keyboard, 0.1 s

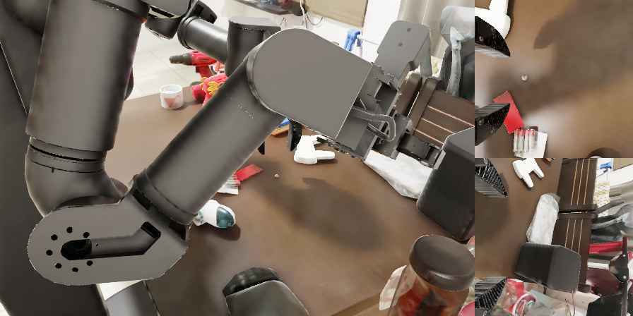R 261 325 512, 56 58 59, 72 3 -70, 105. L 98 511 791, 0 100 0, -97 0 -23, 68. Camera 598, 0 56 83, 100 1 0

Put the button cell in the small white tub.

L> d2 s2 x1
